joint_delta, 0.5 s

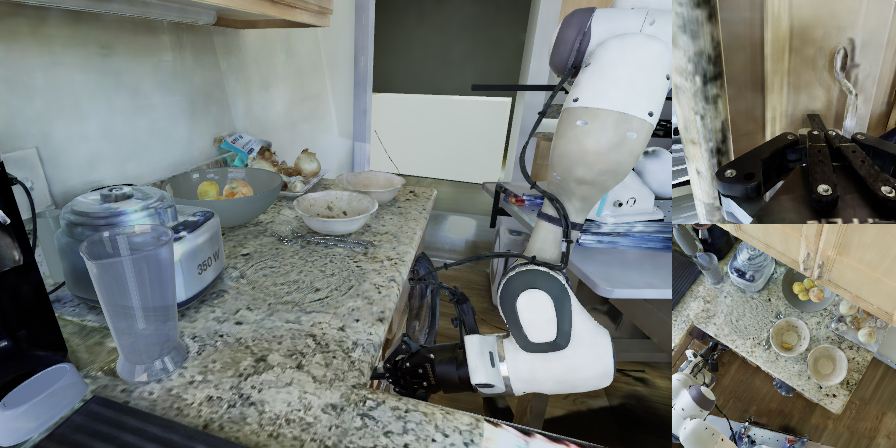R joints 62 72 -10 -87 -93 122 69, 536 398 -105, 89 -29 -35, -33 10 -94, 0. Camera 588 945 384, 1 -93 -37, -100 -2 0

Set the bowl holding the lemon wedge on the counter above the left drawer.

R506228549242579499465515
